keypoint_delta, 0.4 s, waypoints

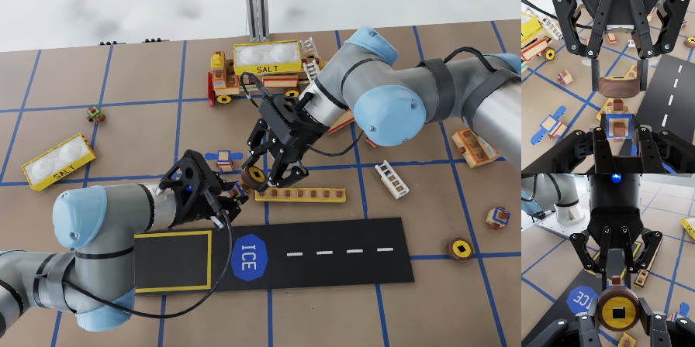R -46 603 254, -63 67 -38, -52 0 85, 52. L -83 634 231, 58 73 36, 52 1 -85, 32. Camera 807, -5 92 40, 100 6 0

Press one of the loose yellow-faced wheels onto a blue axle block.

R497505499479499534521499465 L500500500484500527517500473
